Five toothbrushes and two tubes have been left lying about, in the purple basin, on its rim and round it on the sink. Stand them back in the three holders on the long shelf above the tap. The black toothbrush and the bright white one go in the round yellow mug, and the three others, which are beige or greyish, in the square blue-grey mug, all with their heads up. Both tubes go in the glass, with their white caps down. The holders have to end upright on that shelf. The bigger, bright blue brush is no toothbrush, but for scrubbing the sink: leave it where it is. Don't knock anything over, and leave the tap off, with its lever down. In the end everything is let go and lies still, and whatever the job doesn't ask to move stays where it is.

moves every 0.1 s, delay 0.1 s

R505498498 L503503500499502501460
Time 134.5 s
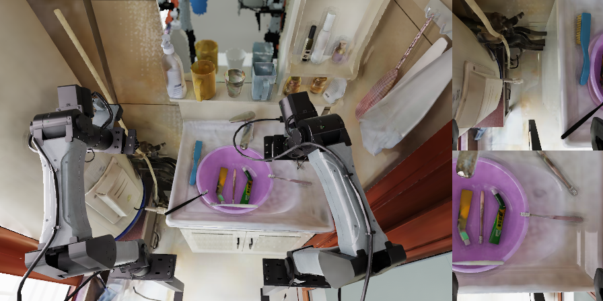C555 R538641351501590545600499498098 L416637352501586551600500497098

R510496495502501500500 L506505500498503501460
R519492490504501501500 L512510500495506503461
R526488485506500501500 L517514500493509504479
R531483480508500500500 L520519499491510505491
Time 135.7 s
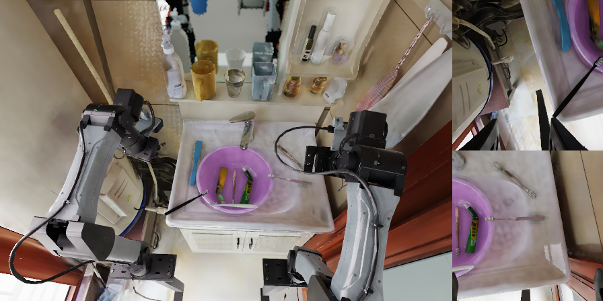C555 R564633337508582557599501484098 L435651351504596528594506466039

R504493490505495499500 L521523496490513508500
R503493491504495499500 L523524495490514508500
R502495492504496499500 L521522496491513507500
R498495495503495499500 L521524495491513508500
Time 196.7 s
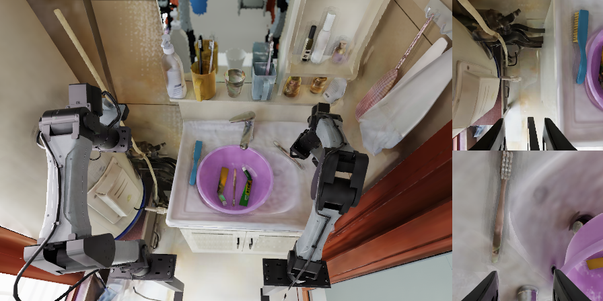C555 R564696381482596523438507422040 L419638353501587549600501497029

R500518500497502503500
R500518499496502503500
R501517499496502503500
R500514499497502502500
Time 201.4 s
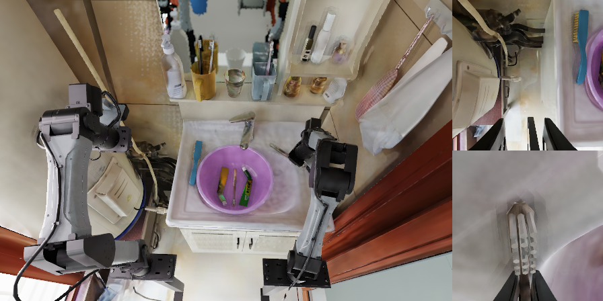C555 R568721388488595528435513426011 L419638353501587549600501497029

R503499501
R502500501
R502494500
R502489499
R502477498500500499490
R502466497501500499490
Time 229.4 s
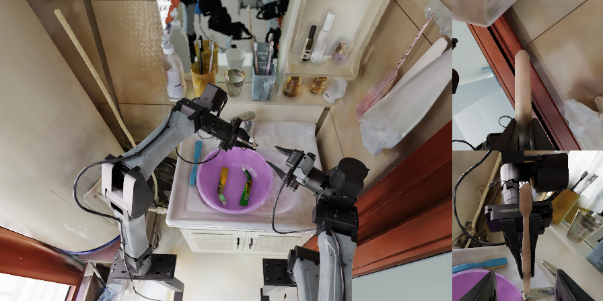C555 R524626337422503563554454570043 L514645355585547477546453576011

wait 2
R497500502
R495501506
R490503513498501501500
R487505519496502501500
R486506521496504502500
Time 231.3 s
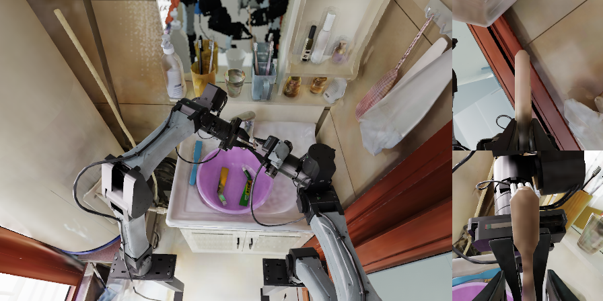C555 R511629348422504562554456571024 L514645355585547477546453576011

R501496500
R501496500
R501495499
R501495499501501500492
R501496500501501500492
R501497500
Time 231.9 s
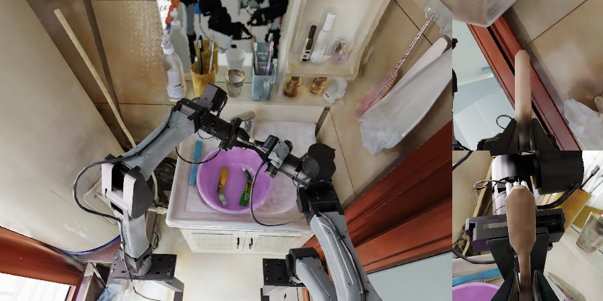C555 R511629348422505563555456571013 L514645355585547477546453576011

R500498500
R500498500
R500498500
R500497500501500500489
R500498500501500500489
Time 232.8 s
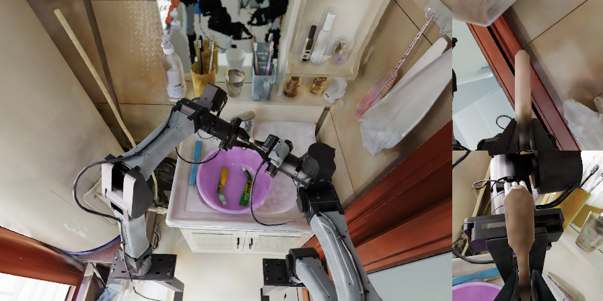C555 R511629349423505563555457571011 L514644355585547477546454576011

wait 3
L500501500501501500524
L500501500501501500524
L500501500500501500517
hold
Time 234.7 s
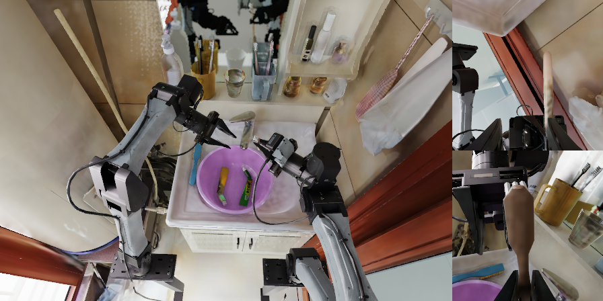C555 R514626348425505565558457570011 L495641357581556480550454573034

R508466506498507505491 L466506499521506511500
R508469507499507505491 L471502498519505509500
R509469511498509506491 L471501498518505510500
R509472516495510507491 L472505496516505511500
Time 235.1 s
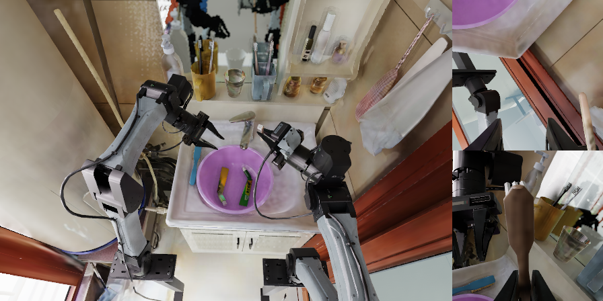C555 R516615348427500568561457566011 L487642358575565486557448564034

R509466519495511507491 L469508498516504512500
R509463520496512508491 L468508497515504512500
R508462520497512508491 L467508496514505513500
R509463522496513509491 L467509496514505513500
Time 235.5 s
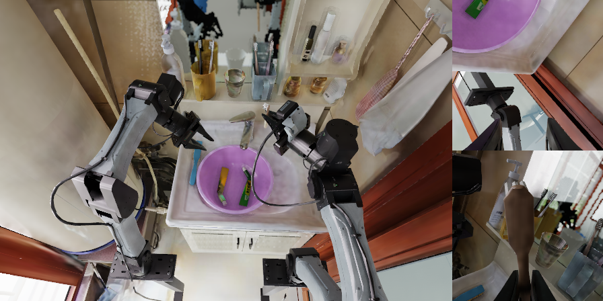C555 R518602354435498576571464560011 L478643357566575495566445552034

R507475516496510507491 L476509497510504510500
R508477519496511507491 L475508497510504511500
R508474522496511507491 L473507496510504512500
R508465525498513508491 L468507496511504513500
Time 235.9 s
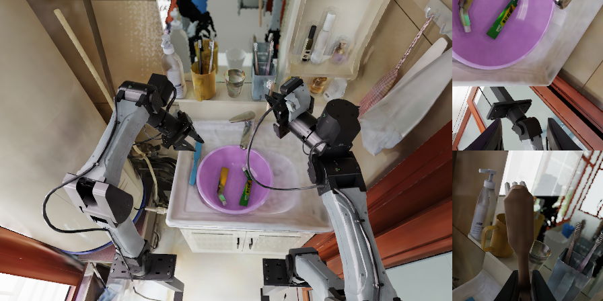C555 R520595360442498581578470555011 L471644357560580501572446543034

R507476519498510507491 L475506496509504510500
R508481522497511508491 L475505496509504511500
R508481528496512508491 L472506496509505512500
R508477534496513509491 L467506496510505514500
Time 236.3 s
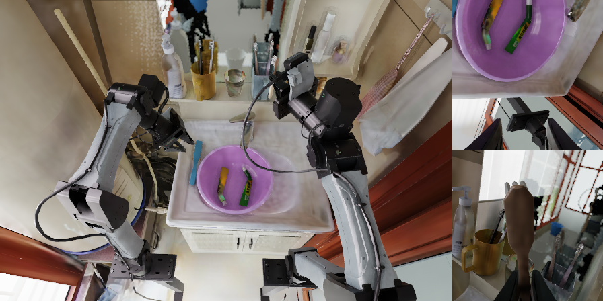C555 R522584369452495587586477546010 L463644356551586509579450534034

R507485525497511507491 L474505496508504511500
R508490528497511507491 L474504495508504511500
R507491533497512508491 L471504495509504512500
R507491540497513508491 L466503496510505514500
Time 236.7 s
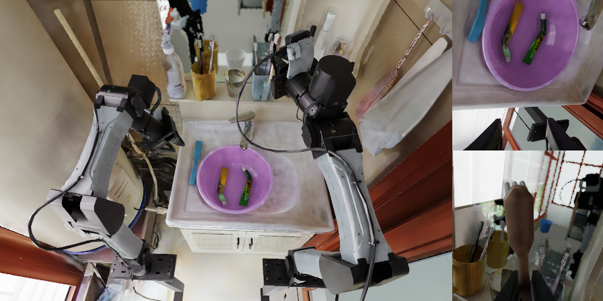C555 R523577379462494592591483537010 L455644355542589515585455527034

R507499544496513508491 L462501496512506516500
R508502545496513508491 L459500497513507518500
R507502536497511507491 L464501497511506516500
R506503533498510507491 L462499498512507518500
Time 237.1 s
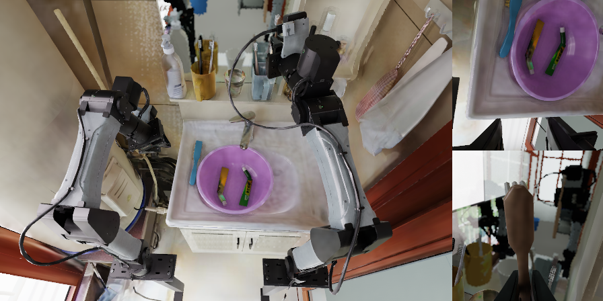C555 R525576393474494596596490526010 L445643354531592525592464518034

R506503533498510507491 L458498499513507519500
R504502524499508505491 L466500499510506516500
R503505522498507505491 L468499498509506516500
R502504519499506504491 L471499499508506515500
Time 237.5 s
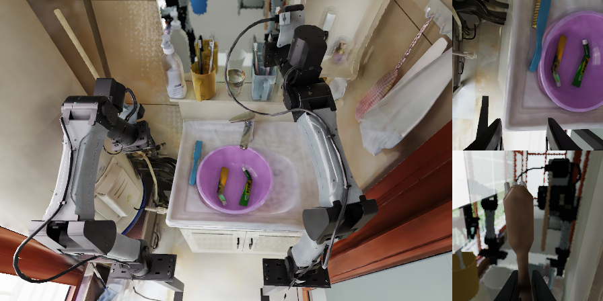C555 R526577403483495598598496517010 L434641353519592535597476508034

R502502516499505504491 L472499499507505514500
R501505511499503503491 L475499498506504513500
R500504506499502502491 L479499499505504511500
R499503503 L481500499505503510500
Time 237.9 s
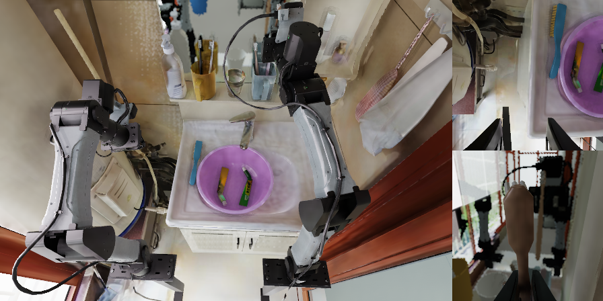C555 R527578407487495599599498513010 L427639353511590542599487502034

R498502502 L484501499504503509500
R498502502 L489502498502502506500
R498502502 L490502498502501506500
R498502502 L489502499502501506500
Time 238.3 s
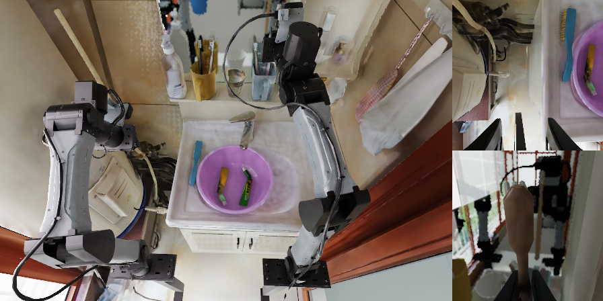C555 R527578407488495599599499512010 L423638353506589546600494499034

R499502502 L488501499502501506500
L488501499503501506500
L491502499502501505500
L494503498501500503500
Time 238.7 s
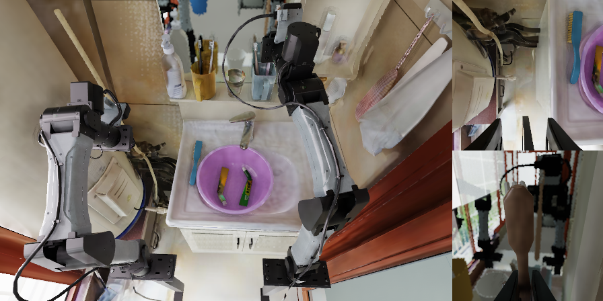C555 R527579408488496599599499512010 L421637353503587548600498497034

L495503499
L496504500
L497504500
L497504500
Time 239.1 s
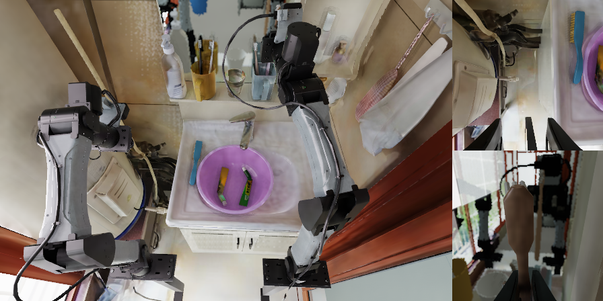C555 R527579408488495599599499512010 L420637353503587549600499497034

L498503499
L498501499
hold
hold
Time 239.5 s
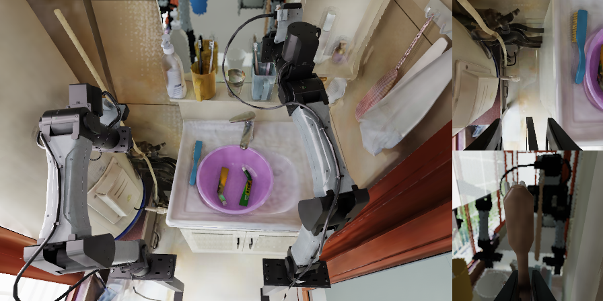C555 R527579408488495599599499512010 L420638353502587549600500497034

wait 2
R499505501498500500491
R499511502496500500491
R498523505492501499491
R498534508488501499491
R497544512486501499491
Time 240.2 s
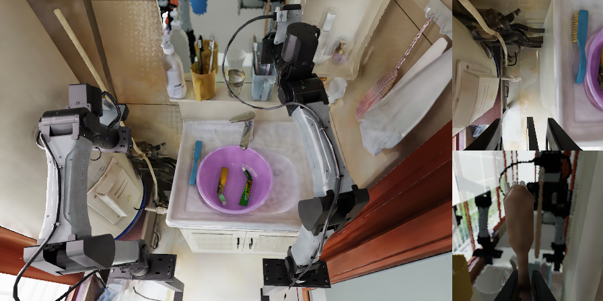C555 R527581408488499599599499512010 L419638353501587549600500497034

R498550515485501499491
R498543513487501499491
R498547513486501499491
R499547513486501499491
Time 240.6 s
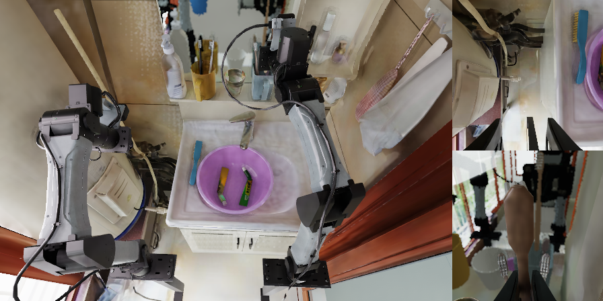C555 R526591412489511599599500511010 L419638353501587549600500497034

R499541510488501499491
R499538509489501499491
R500536507489501499491
R500535507490501499491
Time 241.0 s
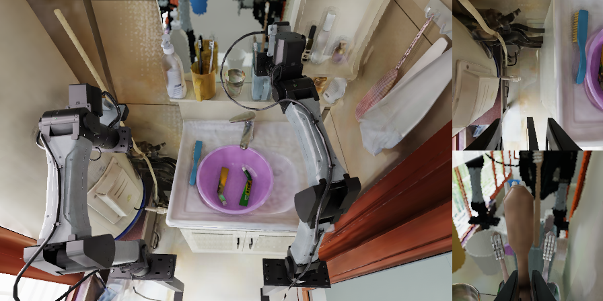C555 R526598415490519598599500510010 L419638353501587549600500497034

R500529506492501499491
R500526505493501499491
R501525504493501499491
R500526504492500499491
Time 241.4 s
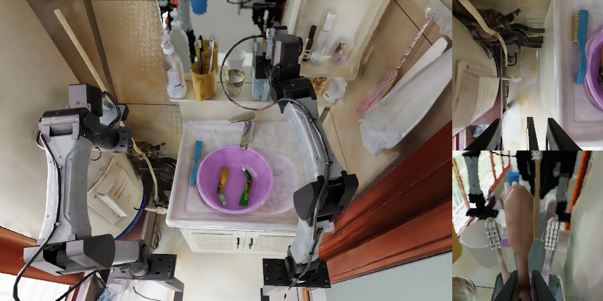C555 R526603416491524597600501510010 L419638353501587549600500497034

R500527504492500499491
R500523504494500499491
R500520503494500500491
R501521502494500500491
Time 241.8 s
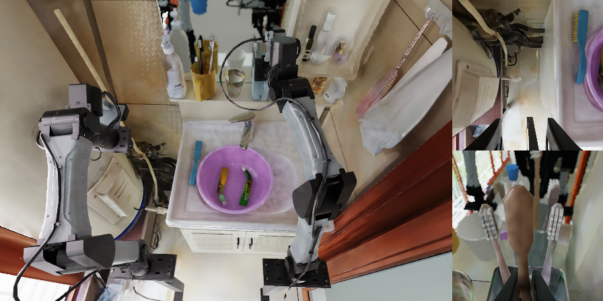C555 R526607417491527596600500509010 L419638353501587549600500497034

R500520503494500499491
R501517502495500499491
R501516502496500499491
R501513501496500500491
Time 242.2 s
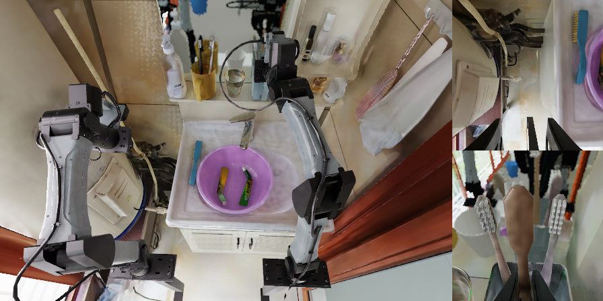C555 R526609418491530595600501509010 L419638353501587549600500497034

R501512500496500500491
R501512501497500500491
R501510501
R501510501
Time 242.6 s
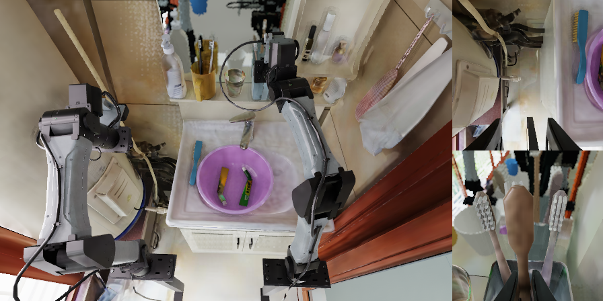C555 R526610418491531595600501509010 L419638353501587549600500497034

R500506500
R500502500
hold
hold
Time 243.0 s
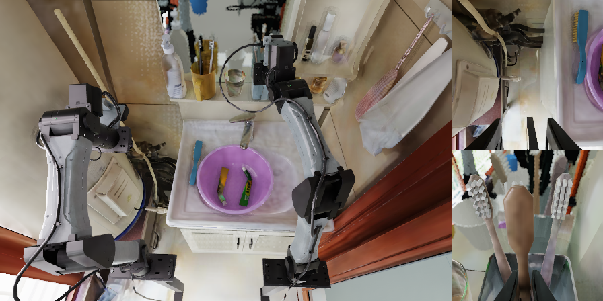C555 R526613418491533594600500509010 L419638353501587549600500497034

hold
R500499499500500500523 L504503502499500500517
R500499499500500500523 L508507503498501500517
R500496494500500500516 L515514506497502500508
